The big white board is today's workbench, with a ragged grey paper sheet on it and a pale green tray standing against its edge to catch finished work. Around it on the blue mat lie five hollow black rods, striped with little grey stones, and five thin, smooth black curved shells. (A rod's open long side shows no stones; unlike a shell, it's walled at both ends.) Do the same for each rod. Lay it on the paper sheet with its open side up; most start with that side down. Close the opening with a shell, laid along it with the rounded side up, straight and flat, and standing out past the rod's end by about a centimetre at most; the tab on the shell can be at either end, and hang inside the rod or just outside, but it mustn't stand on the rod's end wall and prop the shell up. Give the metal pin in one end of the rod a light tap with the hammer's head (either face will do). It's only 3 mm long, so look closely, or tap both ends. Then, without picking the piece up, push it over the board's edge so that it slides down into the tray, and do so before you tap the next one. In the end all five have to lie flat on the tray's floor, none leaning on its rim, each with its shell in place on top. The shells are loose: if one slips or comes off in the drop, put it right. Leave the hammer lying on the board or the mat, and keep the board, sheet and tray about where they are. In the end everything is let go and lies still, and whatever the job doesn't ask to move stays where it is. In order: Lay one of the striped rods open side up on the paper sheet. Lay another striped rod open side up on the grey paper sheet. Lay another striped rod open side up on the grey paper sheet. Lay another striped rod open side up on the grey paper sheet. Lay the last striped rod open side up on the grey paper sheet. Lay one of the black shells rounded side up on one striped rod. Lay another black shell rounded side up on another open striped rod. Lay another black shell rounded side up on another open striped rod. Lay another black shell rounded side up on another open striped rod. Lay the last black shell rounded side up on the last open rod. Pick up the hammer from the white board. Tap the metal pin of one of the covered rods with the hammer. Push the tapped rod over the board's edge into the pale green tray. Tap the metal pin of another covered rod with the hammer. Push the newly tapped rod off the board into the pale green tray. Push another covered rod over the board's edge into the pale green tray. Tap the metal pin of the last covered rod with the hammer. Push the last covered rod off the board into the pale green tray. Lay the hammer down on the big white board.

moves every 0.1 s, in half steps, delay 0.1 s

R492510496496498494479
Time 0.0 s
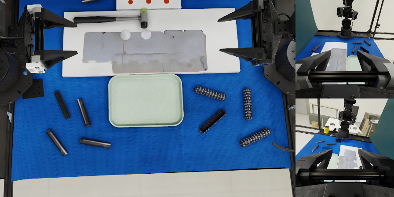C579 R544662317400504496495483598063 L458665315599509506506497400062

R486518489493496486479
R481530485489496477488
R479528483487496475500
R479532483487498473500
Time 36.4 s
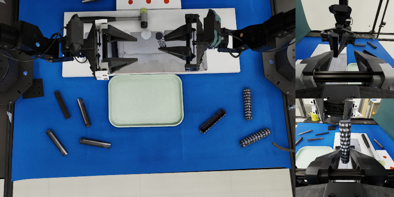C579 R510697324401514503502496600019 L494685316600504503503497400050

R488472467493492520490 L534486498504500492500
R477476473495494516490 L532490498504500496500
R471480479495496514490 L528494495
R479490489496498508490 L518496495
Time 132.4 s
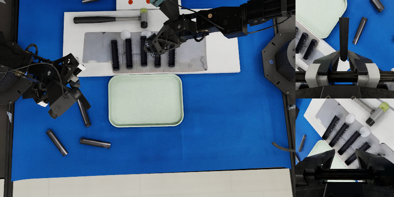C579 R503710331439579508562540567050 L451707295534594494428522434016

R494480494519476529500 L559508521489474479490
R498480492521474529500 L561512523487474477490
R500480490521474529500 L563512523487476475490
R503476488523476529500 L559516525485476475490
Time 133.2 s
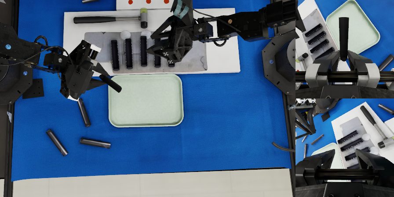C579 R503699327413549503523535591050 L473702301569572492458531415016

R519470483523480531500 L542522532479478471490
R523470481525482531500 L537518532477482471490
R527468481525484531500 L533514530479488471490
R529466477523484531500 L525514527483492471490
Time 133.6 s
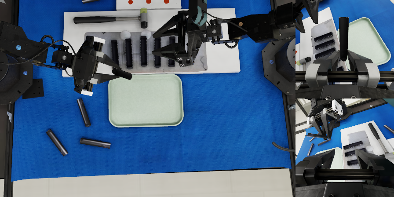C579 R506692324405531498505524597050 L482701306583555494476526406016

R529468471523484531500 L521512525481490473490
R521474473523486529500 L517508529477488473490
R511480473521486527500 L515506531477486473490
R489480475515490523500 L510504533477488471490
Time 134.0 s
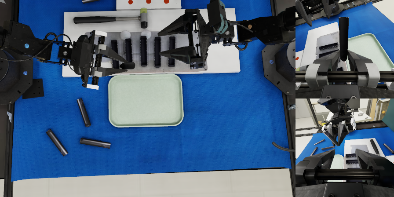C579 R510684320401511493494509599050 L487698309593536493485519403016

R473482481511494519500 L507504530475488473490
R465490484507496512500 L515494531475490471490
R463496488504498508500 L525486531477492469490
R466508490 L531492530481492475490
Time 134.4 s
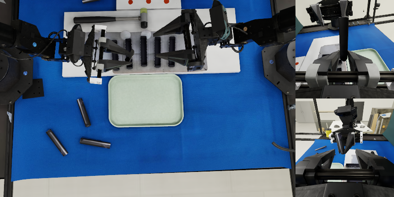C579 R507679318401501489489501599050 L489694313598517494492510401016

R468514490 L537496528485492481490
R472514493 L539506514490496490490
R476514493 L540510506492500494490
R484514493 L536516504
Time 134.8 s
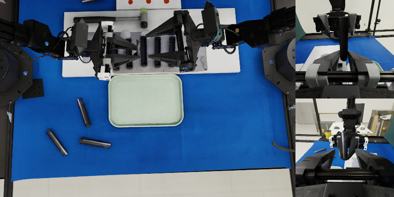C579 R502679317401499489489500599050 L496690315600502495495501400016

R490512494 L530518503
R494512496 L520520505
R498514496 L518520503
R500512496 L518520503
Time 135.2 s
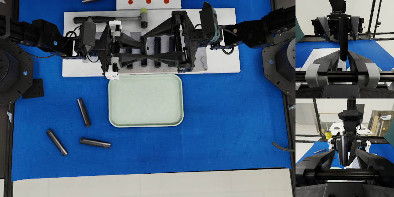C579 R501678317401499489489500599050 L501689316600499495495500400016

R500512496500498496500 L516520501
R500510496 L514520501
R500510498 L514520499500498504490
R500510500 L510520500
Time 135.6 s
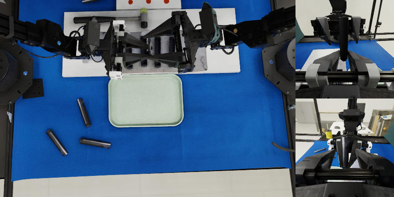C579 R501679316401500488488499599050 L503689316600499495495500400016

R500512498 L508520500
R500508498 L502514504
R500510500 L498510504498498502490
R500510500 L498510506
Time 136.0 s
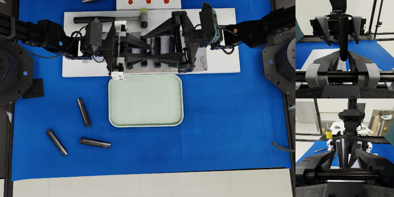C579 R501679316401500488488499599050 L504690316600500495495500400016

R500510500 L498510506498498502504
R500510500 L498512506498498502490
R500510500 L498510504500498502494
R500510500 L498512504498498502495
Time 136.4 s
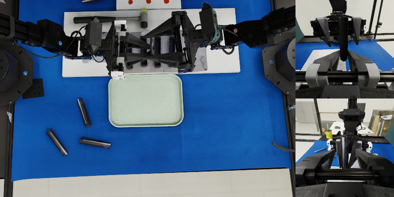C579 R501679316401500488488499599050 L504689316600500495495500400016

R500510498 L498514504498498502494
R500510500 L498516506
R500508498 L498514504
R500510498 L498516504
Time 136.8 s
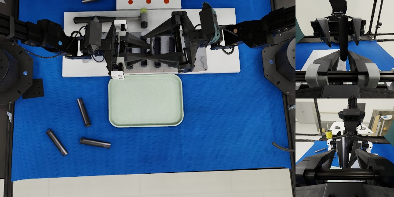C579 R501679316401500488488500599050 L504689316600499495495500400016

R500508500 L498516504
R500508498 L498516504
R500508498 L498516506
R500510498 L498518504
R500510500 L498516504
R500508500 L498520504
R500508500 L498520504
R500508500 L498520504
R500508498 L498520502
R500508500 L498518504
R500506500 L498516504
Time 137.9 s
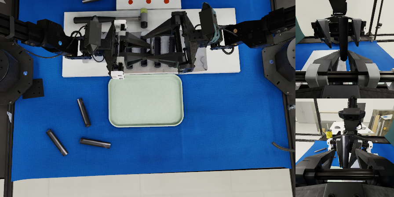C579 R501679316401500488488500599050 L504688316600499496496500400016

R500506498 L498516504
R500506500 L498518504
R500506500 L498518504
R500506500 L498516504
R500506500 L498518504
R498498496498502500460 L498516504
R496490492498502500460 L498516504
R496490490500500500473 L498516504
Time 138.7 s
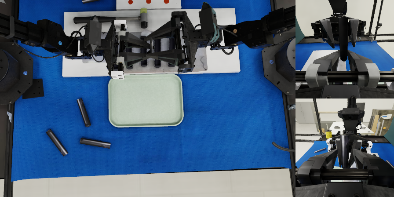C579 R501679316401500489489501599027 L504688316600499496496500400016

R496490492502500502492 L498518504
R496490494502500502494 L498518504
R496490492502498502494 L498520504
R498494492502498502494 L498518506
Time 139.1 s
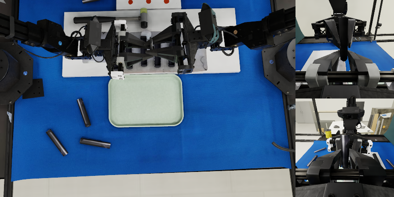C579 R501679316401501490490501599015 L504688316600499495495500400016

R502500492500496500490 L498520506
R502500494500498500504 L498520504
R502500492 L498518504
R500500492 L498518504
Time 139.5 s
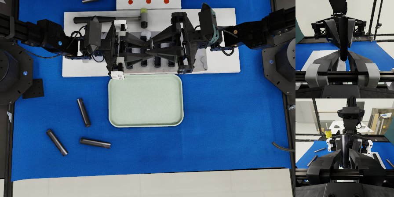C579 R501679316401501490490501599015 L504688316600499495495500400016

R502500492502498500490 L498518506
R500500492 L498518504
R500500492502498500504 L498518506
R500500492 L498518504
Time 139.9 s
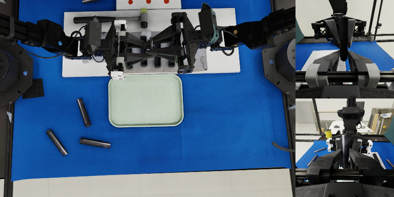C579 R501679316401501490490501599015 L504688316600499495495500400016

R500500492 L498518504
R500500492 L498518504
R502500494 L498516506
R500498492500498500490 L498516504
R500500492500498500504 L498518504
R500500494 L498518506
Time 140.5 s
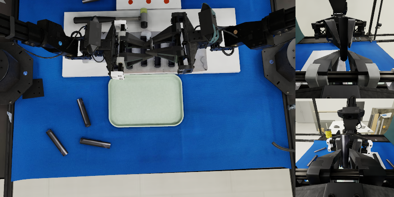C579 R501679316401501490490501599015 L504688316600498495495500400016

R500498492 L498518504
R500500492502498500490 L498518504
R500498492 L498518504
R502498492500498500504 L498518504
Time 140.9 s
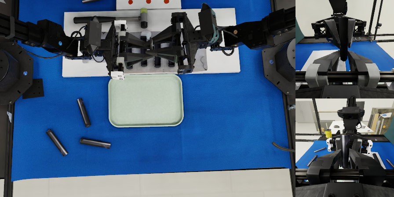C579 R501679316401501490490501599015 L504688316600498495495500400016

R502498492 L498516504
R502498492 L498516504
R500498492 L498516506
R500500492 L498518504
R500498492 L498516504
R500496492 L498518504
R500500492 L498518504
R500500492 L498516504
R500498494 L498516504500498504527
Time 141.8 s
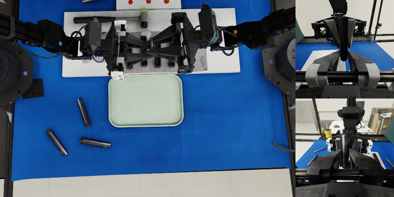C579 R501679316401501490490501599015 L504689316600498495495500400016

R500500492 L498516504500498504527
R502498494 L498516504500498504518
L498516504
L498516504
